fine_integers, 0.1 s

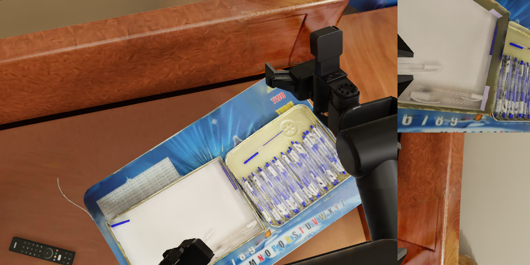R 457 -218 187, 80 12 -59, 15 -99 -1, 107. L 99 65 35, 31 -46 -83, -83 -56 -1, 23. Camera 163 43 934, 22 -5 -97, -21 -98 0
45680,-21767,18724,-27297,-1958,-13869,10660,9855,6486,3463,24480,-13080,7429,2277

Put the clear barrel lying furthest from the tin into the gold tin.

45680,-21767,18724,-27297,-1958,-13869,10660,9916,6316,3072,24394,-13018,7485,1644
